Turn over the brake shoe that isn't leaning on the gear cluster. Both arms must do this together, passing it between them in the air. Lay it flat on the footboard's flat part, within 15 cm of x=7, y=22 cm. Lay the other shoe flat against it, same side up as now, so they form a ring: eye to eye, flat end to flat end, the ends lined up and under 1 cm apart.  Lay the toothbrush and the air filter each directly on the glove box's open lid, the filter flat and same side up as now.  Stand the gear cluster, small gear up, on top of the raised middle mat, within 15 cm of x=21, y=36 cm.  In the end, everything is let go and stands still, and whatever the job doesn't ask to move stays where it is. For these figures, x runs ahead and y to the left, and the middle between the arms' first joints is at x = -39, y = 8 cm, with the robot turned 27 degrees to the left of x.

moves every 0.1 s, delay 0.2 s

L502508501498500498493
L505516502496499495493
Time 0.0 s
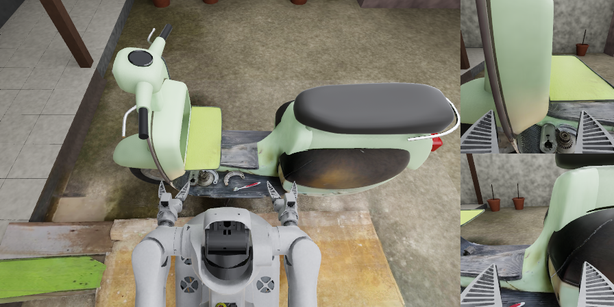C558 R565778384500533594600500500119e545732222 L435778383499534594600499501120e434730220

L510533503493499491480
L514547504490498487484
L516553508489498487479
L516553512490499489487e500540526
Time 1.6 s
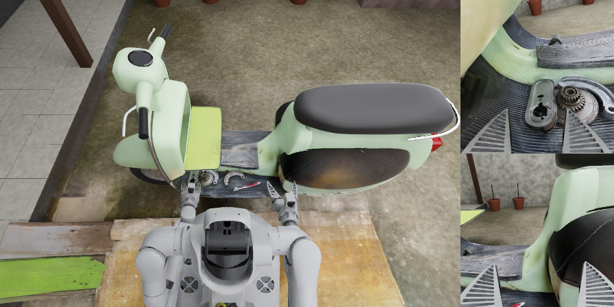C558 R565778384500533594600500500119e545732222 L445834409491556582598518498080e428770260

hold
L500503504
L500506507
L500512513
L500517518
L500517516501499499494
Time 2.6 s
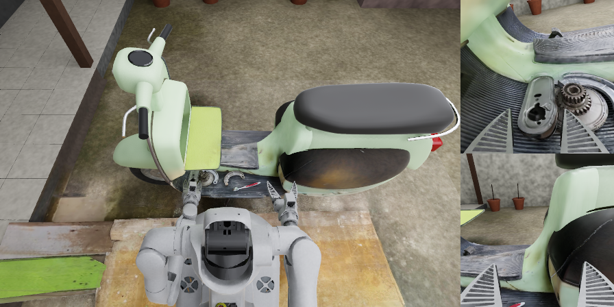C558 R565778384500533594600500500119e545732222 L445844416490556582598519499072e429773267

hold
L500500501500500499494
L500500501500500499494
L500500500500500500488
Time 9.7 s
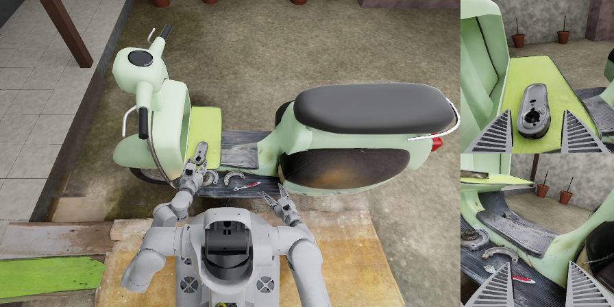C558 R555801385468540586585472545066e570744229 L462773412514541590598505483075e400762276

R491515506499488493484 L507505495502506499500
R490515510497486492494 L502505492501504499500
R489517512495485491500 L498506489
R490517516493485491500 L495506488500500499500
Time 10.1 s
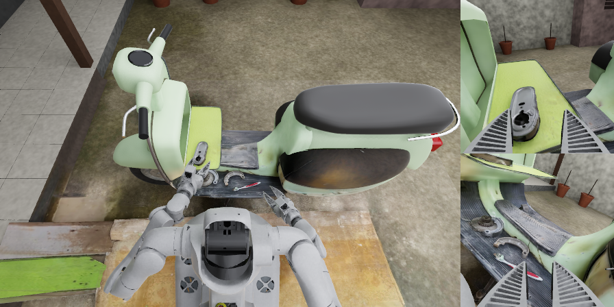C558 R551807386457546577572466560037e581749238 L465774410522538590597504475075e392754271

R489517517492484491500 L495504488
R487515518493484491500 L495505487499499499500
R487515519493484491500 L495504487499499499500
R488515519493484491500 L495502487500499498500e494483485
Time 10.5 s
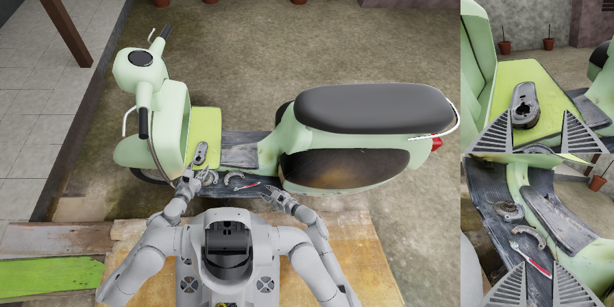C558 R545815391448560561552466578037e595755254 L463776406522538590597503475075e390748263

R490514521493485491500 L496503487e494481485
R491513522493485491500 L495504487500499499500
R492511524494485490500 L494504487
R494510526494485490500 L494505487500498499500
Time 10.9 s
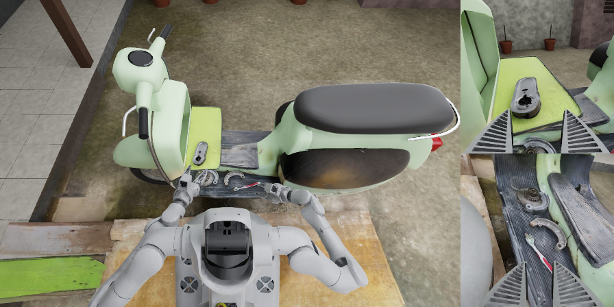C558 R538824395443573539528473592037e605758278 L461777401522537591597502476075e389742257

R495509528494485491500 L494505487
R496506532496485491500 L495506486499499498500
R492504533496485491500 L494505487
R489504532496485492500e484495569 L493505487499498499500e497483489
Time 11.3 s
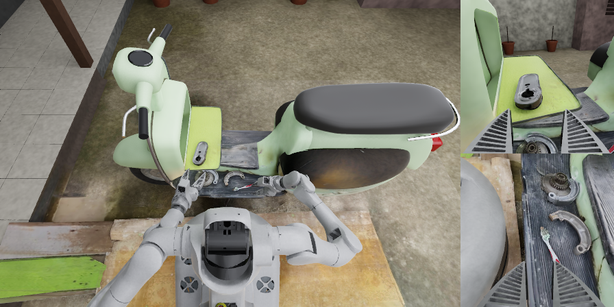C558 R534833399447583515503484599037e606758305 L460778396521536591597500478075e389737251

R487503532496485493500e480491568 L493505488e497483490
R490501533496486493500 L494505488
R487502530496486493500 L494505488500499499500
R487501522497489496500 L495505491
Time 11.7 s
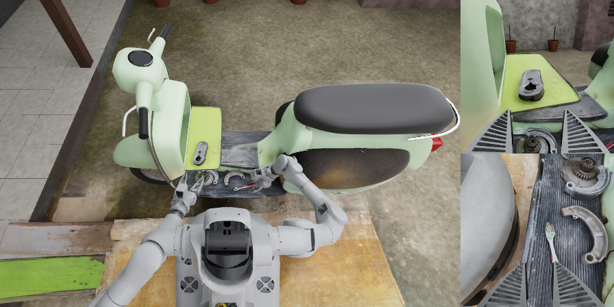C558 R530840406456590495480495598037e598757328 L457779391520536591598499479075e389731247

R490498518499493498500e486485532 L496504494
R496496511500497499500 L498502497
R499494510 L498501499
R499497504
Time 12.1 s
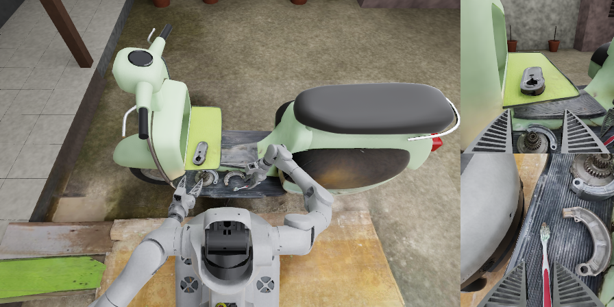C558 R527841411462592487469501595037e590754341 L456780389520536591598498480075e389728244

hold
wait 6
R499505499
R499510499
R498518498
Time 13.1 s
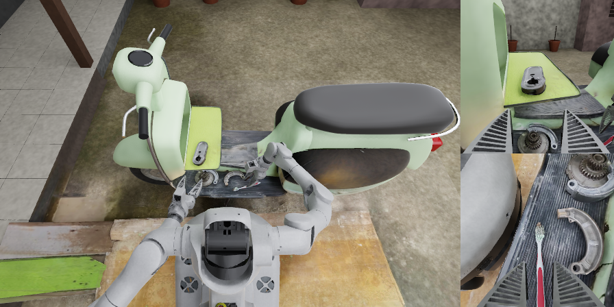C558 R527841412462592488469500595037e590754343 L456780389519536591598498480075e389727244

R498526497e499497504
R498525496499500499492e500495505
R502513507501500499492
R499509505
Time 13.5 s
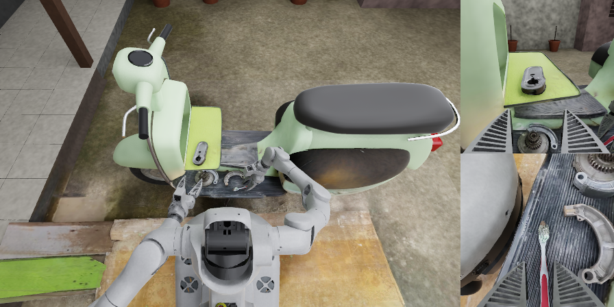C558 R526850410462592487469501595034e588754343 L456780389519536591598498480075e389727244

R499508500
R501505500e504494503
R501505499e506492504
R500500500
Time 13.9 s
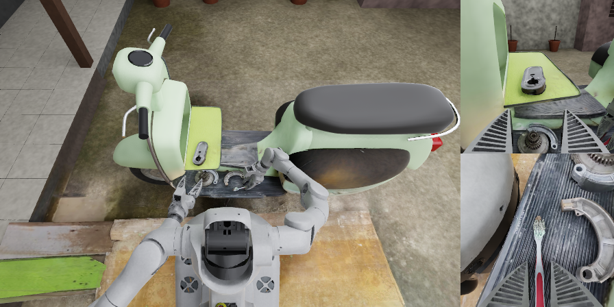C558 R525852412462592487469500595029e587754345 L456780389519536591598498480075e389727244

R500500500
R499505495
R501504496
R502503498
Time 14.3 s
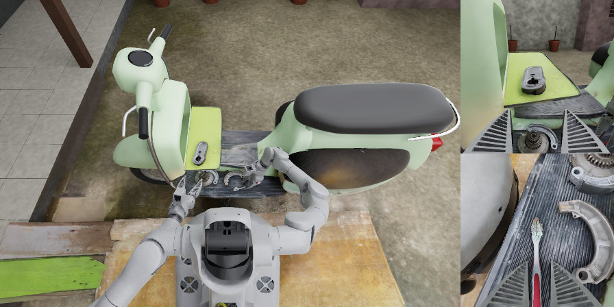C558 R524852412461591488468499595029e587753345 L456780389519536591598498480075e389727244

R502503498
R502502498
R502502498
R502502499
R502502499
R502502499
R502502499
R502502499
R502503498
R502504498e506494503
R502504498e507492504
R500500500
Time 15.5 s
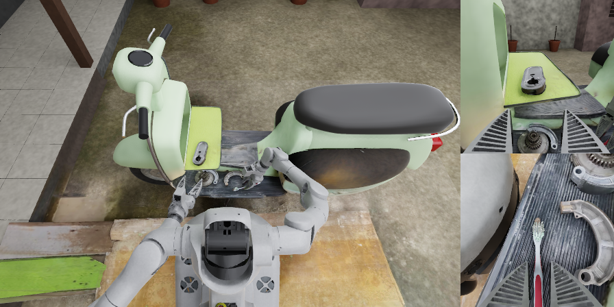C558 R524853411462592487468500595029e587753345 L456780389519536591598498480075e389727244

R500500500
R500503497
R501501498
R501501499
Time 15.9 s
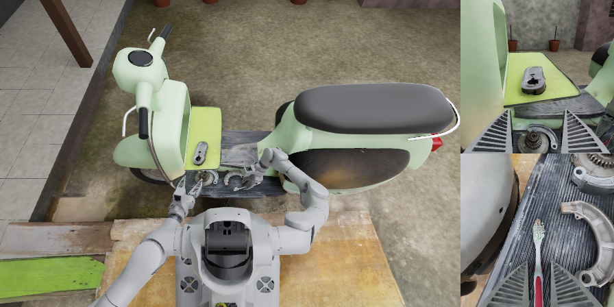C558 R524852411462592487468500595029e587753345 L456780389519536591598498480075e389727244

R502501499
R502502499
R502502499
R502501500500500500471
R502501500500500500471
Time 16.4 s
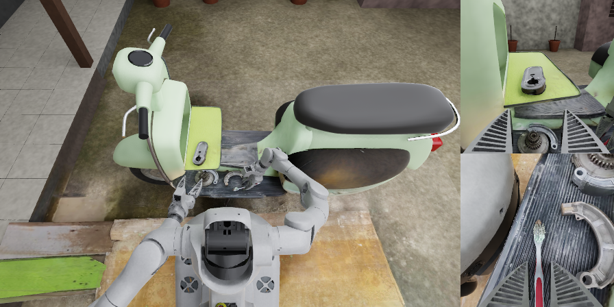C558 R523852411462592487468500595029e587753345 L456780389519536591598498480075e389727244

R502501500500500500490
R501501500500500500491
R501501499500500500491
R501495500
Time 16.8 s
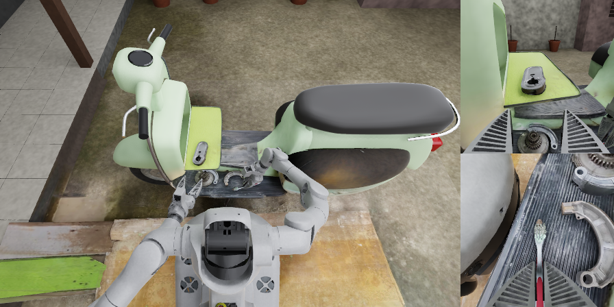C558 R524852411462592487468500595010e587753345 L456780389519536591598498480075e389727244

R501490500
R502480501
R502471502e517483505
R502473503e517481507
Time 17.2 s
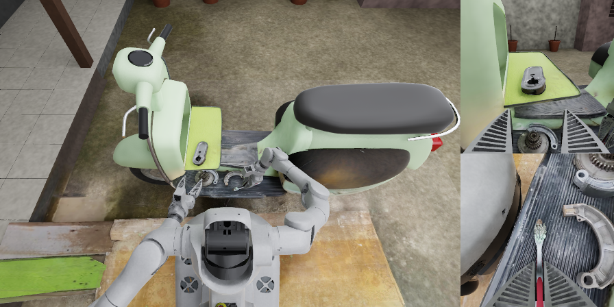C558 R523849410462591487467500595010e589752345 L456780389519536591598498480075e389727244

R505477508
R503487506
R502496502
R501498501
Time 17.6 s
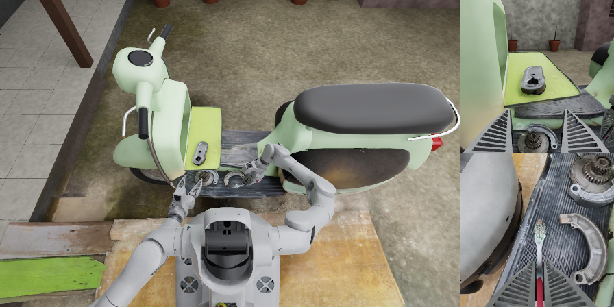C558 R524841410462592487468500595010e594748346 L456780389519536591598498480075e389727244

R501498501
R501498501
R501498501
R501498501
R500499502
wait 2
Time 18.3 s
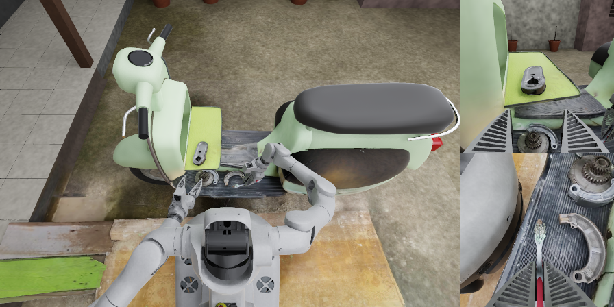C558 R524841411462592487468500595010e594747346 L456780389519536591598498480075e389727244

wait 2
R499492504501502502491
R498484507502504503491
R497470514505509505491
R496460518506513507491e527485487
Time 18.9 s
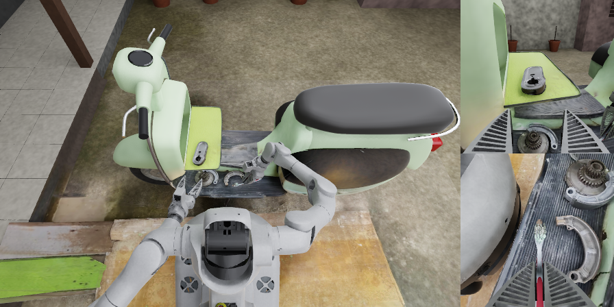C558 R523837413459591490471498596010e596746345 L456780389519536591598498480075e389727244

R498455519507515508491e529483485
R500450524508516508491
R499450524508516508491
R498454519507516508491
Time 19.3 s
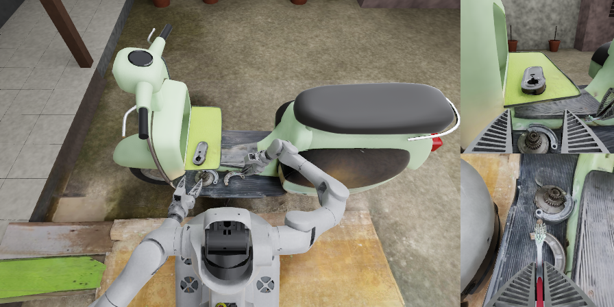C558 R520816423448585509492484598010e605741341 L456780389519536591598498480075e389727244

R497454519507516508491
R498455519507516508491
R497455519506515508491
R497455519506515508491e501506492
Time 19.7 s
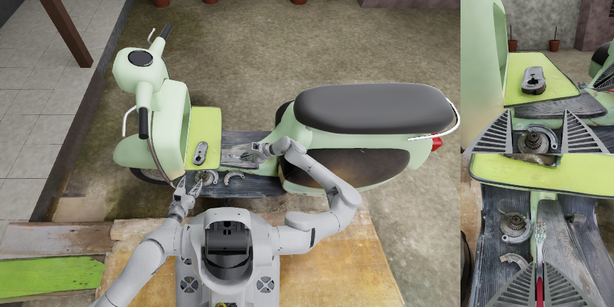C558 R517794433441575532518473595010e611738336 L456780389519536591598498480075e389727244

R495457519506515508491e495511497
R490467514504515508491
R484480512500514505491
R479490509496513503491
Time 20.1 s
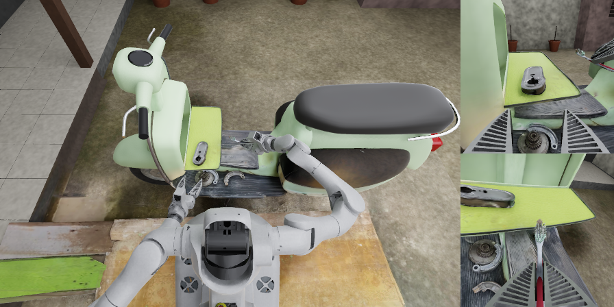C558 R516773443443563552542468585010e608740337 L456780389519536591598498480075e389727244

R474494509493512501491
R471497509491511500491
R469499508490511500491
R468499507491511500491
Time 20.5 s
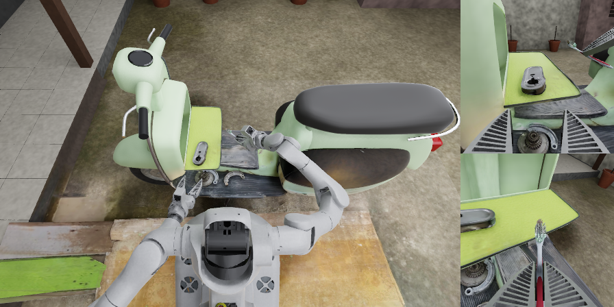C558 R508772447452568556558477578010e596743347 L456780389519536591598498480075e389727244

R475496515491514499491e472465540
R474495516490516498491e460470539
R471493518490516499491e452472535
R467494516490516499491e451472531
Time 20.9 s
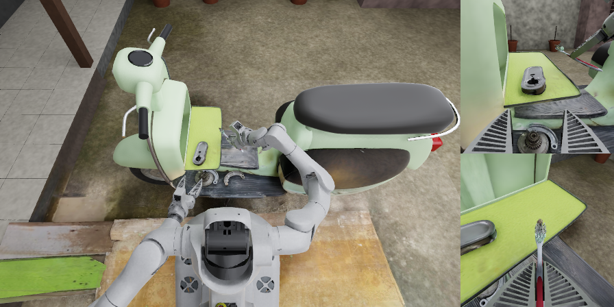C558 R498774449460575553569486571010e582737360 L456780389519536591598498480075e389727244

R467495515490515499491e455470526
R470493516492514500491
R473494515492513500491
R473494515492513500491
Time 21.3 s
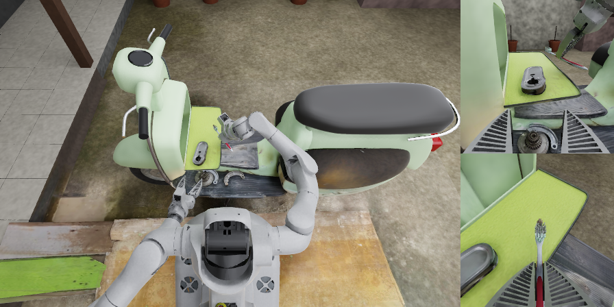C558 R486775453472584547582495557010e565726370 L456780389519536591598498480075e389727244

R475492517494513500491
R475496513494512500491e455468505
R481505510495509500491
R486512508497506500491
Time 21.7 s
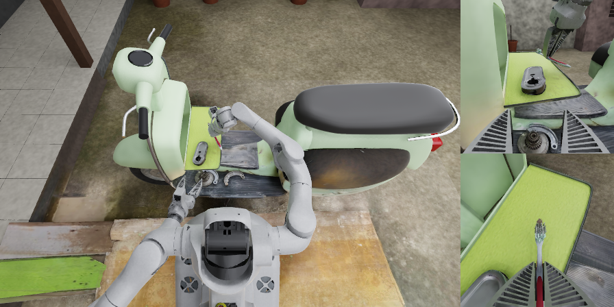C558 R476777456480590540591501542010e552715374 L456780389519536591598498480075e389727244

R494517503
R498516501e503498501
R501513501e508495502
R502500505
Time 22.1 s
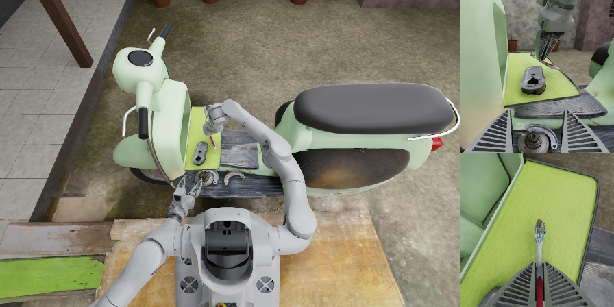C558 R472783457482591537592502538010e544711374 L456780389519536591598498480075e389727244

R501499504
R501501502
R502501502
R501501502
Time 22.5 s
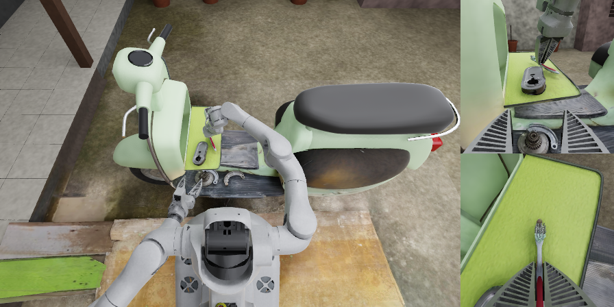C558 R473783458482591538593503538010e545710374 L456780389519536591598498480075e389727244

R501501502
R502501502
R502501501
R502501501
R502501502
R502501502
R501501502
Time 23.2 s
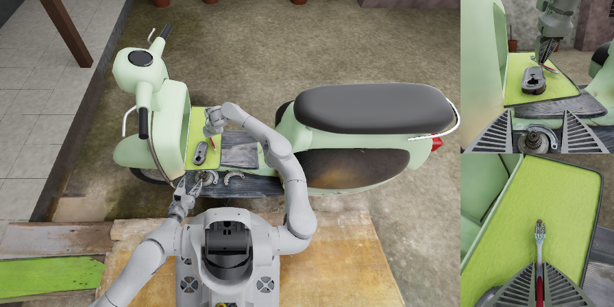C558 R473783458482591538593502538010e545710374 L456780389519536591598498480075e389727244

R501501501
R501501501
R501501501
R502501502
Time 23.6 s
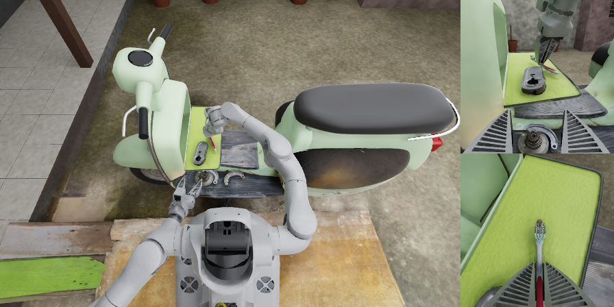C558 R473783458482591538593503538010e545710374 L456780389519536591598498480075e389727244

R502501502
R502501502501500499516
R502501501501500499516
R502500502500500500514
R503500503e505491502
R503492501e506486503
R501479503
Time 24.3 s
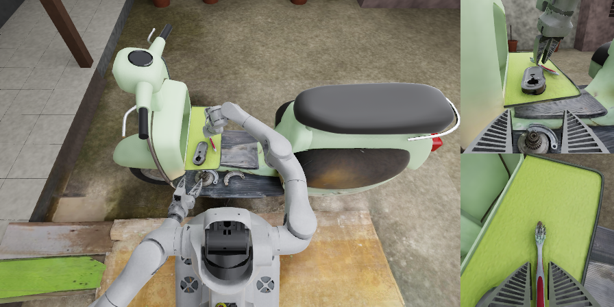C558 R473784457482591537592503538025e546709375 L456780389519536591598498480075e389727244

R507475499
R512474494500499502500
R523483488499496506507e553486502
R535496482497494508507e569491497
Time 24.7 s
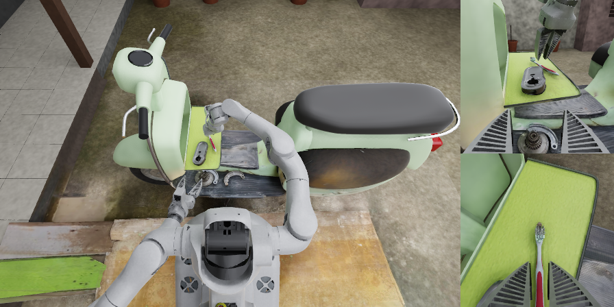C558 R474775456480591537592504539025e554705375 L456780389519536591598498480075e389727244

R545502481497495509509
R547508479497494510506
R548514474496493510508
R549516472495493510506
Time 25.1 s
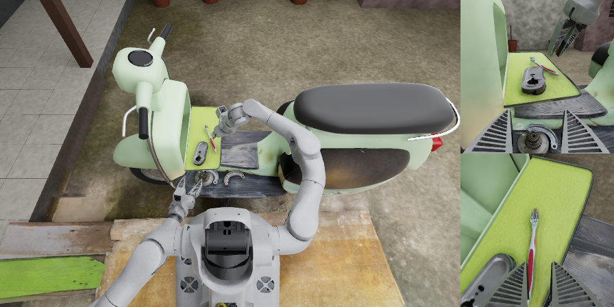C558 R487774447464588531586518548036e577704372 L456780389519536591598498480075e389727244

R547520474496494509507
R545524475497494508505
R536537479501495504500
R530548484505497501500
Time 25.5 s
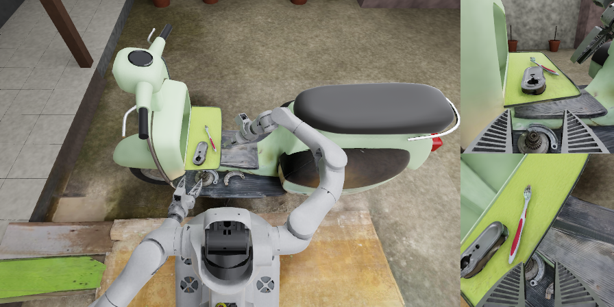C558 R503778437448583522576532557044e597711362 L456780389519536591598498480075e389727244

R520555487508498500500
R517559490511498499500
R515562489511498499500e518534461
R515562487510498499500e514533462
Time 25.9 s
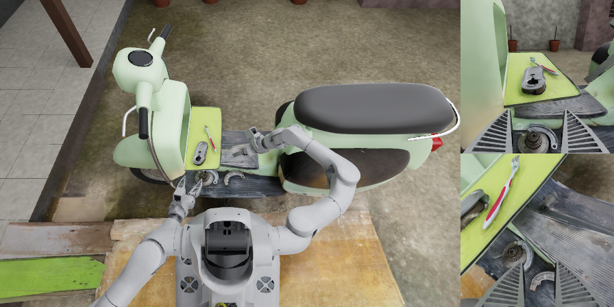C558 R513798434448580531573523564045e608721349 L456780389519536591598498480075e389727244

R515565485510498498500
R515564485510498498500
R513559486510498499500
R512556487510499499500
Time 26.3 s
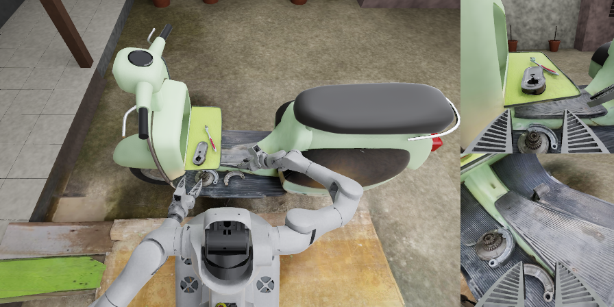C558 R519821431449575542571509569045e613732335 L456780389519536591598498480075e389727244

R510543489507499499500
R506530491504499500500e498516484
R501514495e498511490
R499510492
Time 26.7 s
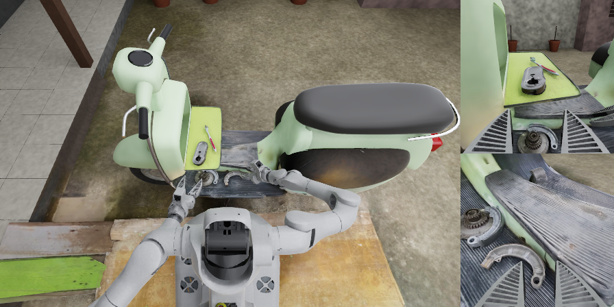C558 R524837430449570550570499571045e614738327 L456780389519536591598498480075e389727244

R499503497
hold
hold
R498504501
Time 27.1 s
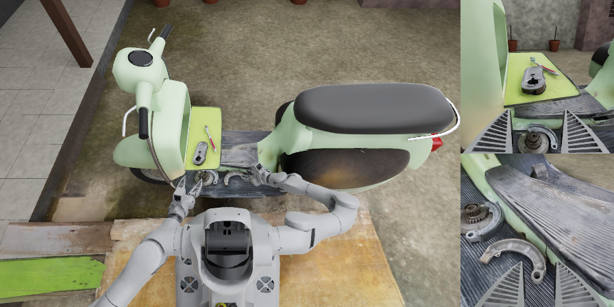C558 R524839428449571550570500571045e614741326 L456780389519536591598498480075e389727244

R496509502
R493517503
R491524503
R492524500499499500496
R493521499
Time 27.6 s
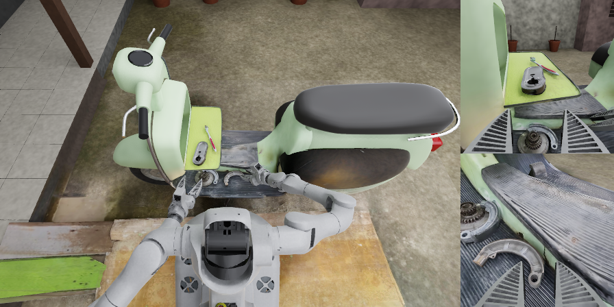C558 R522845430449570550570500571045e611744327 L456780389519536591598498480075e389727244

R496515499
R497512497
R498508497
R498505496
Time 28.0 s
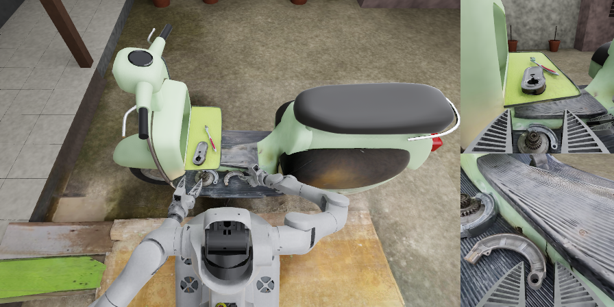C558 R521850431449570550570500572041e608747329 L456780389519536591598498480075e389727244

R499503496500500500460
R499503496500500500460
R499503497500500500472
R500503497500500500472
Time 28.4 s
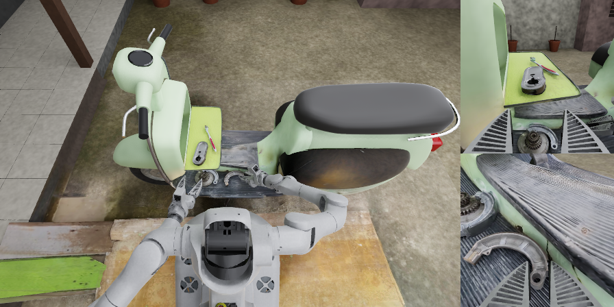C558 R521851431449570550570500571028e607748329 L456780389519536591598498480075e389727244

R500503497500499500472
R500498496
R500493495
R501482493
R502473494
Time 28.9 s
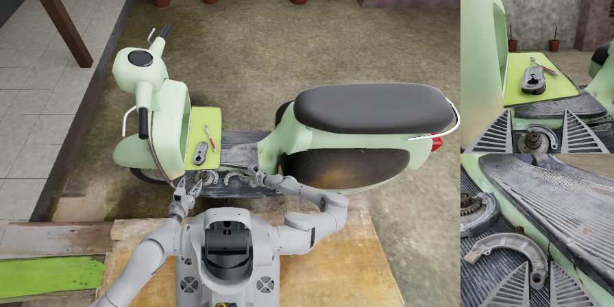C558 R520849430448570549569500572028e609746328 L456780389519536591598498480075e389727244

R502473497
R503478498e507494494
R503489499e503499495
R502503494
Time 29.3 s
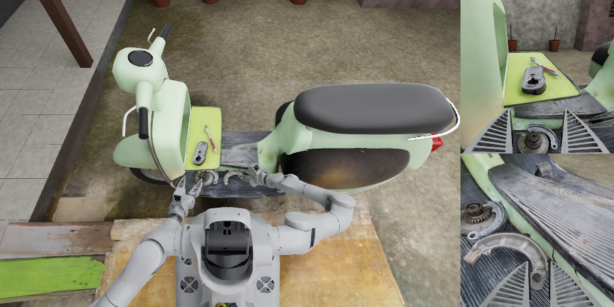C558 R520838429448569550569500572028e612743327 L456780389519536591598498480075e389727244

R501505495
R501503497
R501503497
R501503497
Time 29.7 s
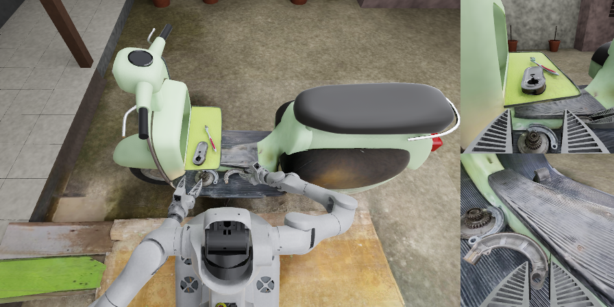C558 R520838428448570550570500572028e613743326 L456780389519536591598498480075e389727244

R501503497
R501503497
R500503497
R500502498
R500502498
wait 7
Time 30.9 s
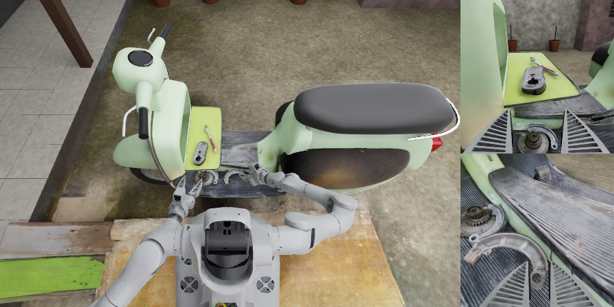C558 R521839428449570549569500572028e613743326 L456780389519536591598498480075e389727244

R498498499498502501490 L501501501499500499500
R497497497495504501490 L502503501499501498500
R494493495490507503490 L504506502498502495496
R490488496488509505490 L504509503497503493500
R489486496487510506490 L504508504497503493494
R488486494485510506490 L505509504497504493500
